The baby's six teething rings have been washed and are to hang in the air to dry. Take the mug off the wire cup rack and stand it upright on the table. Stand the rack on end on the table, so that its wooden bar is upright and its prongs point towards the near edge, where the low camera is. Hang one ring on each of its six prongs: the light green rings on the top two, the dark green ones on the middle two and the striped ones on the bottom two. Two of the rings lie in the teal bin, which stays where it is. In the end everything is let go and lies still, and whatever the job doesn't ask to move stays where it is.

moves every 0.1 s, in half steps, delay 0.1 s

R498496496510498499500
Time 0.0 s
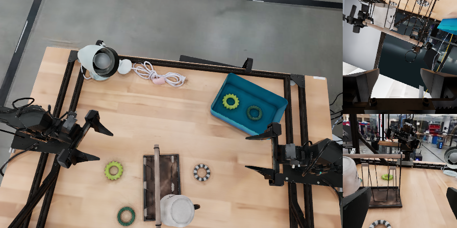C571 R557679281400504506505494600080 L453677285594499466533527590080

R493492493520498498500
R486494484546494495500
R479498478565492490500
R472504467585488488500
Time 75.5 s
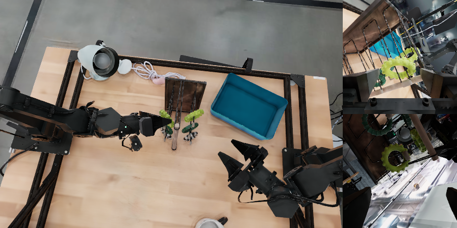C571 R540672283431514572435443449080 L496678307594528522534415460079

L444482488500504500500
L429472482500510500500
L406470475500522502500
L392470470500530502500
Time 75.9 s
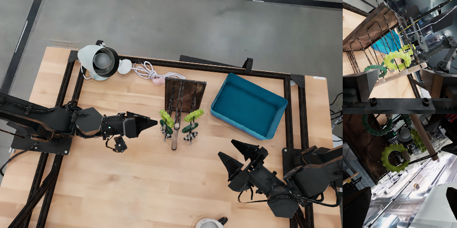C571 R540672283431514572435443449080 L479672303595528512530415457079

L404478475502528502500
L421484479502522502500
L450492486502514502500
L469500490500510504500
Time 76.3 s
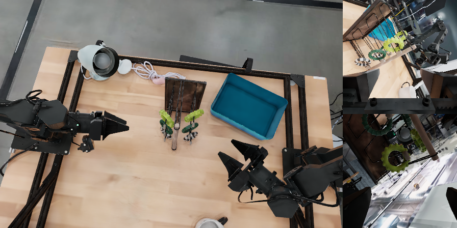C571 R540672283432514572435443449080 L465669299596529499525416452079

L486500498
L494500499
hold
hold
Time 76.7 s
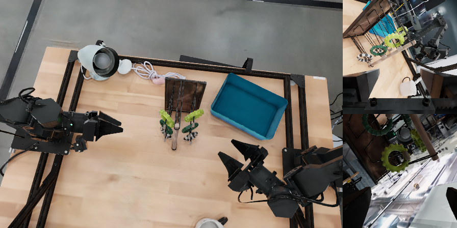C571 R540672283432514572435443449080 L464669299595530497525416452079

hold
hold
hold
hold
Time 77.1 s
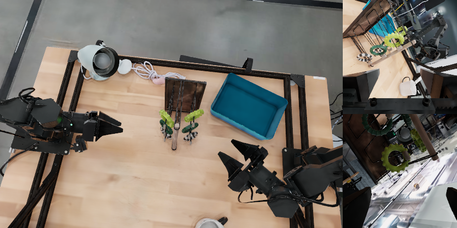C571 R540672283432514572435443449080 L464669299595530497525416452079

hold
hold
hold
hold
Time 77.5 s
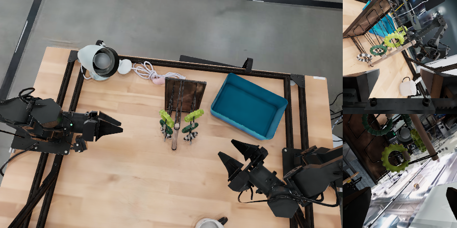C571 R540672283432514572435443449080 L464669299595530497525416452079

hold
hold
hold
hold
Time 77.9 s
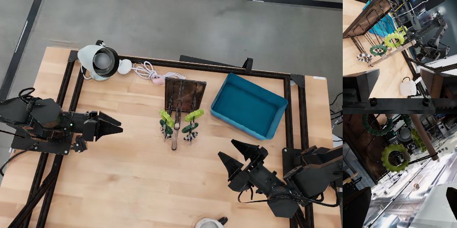C571 R540672283432514572435443449080 L464669299595530497525416452079

done
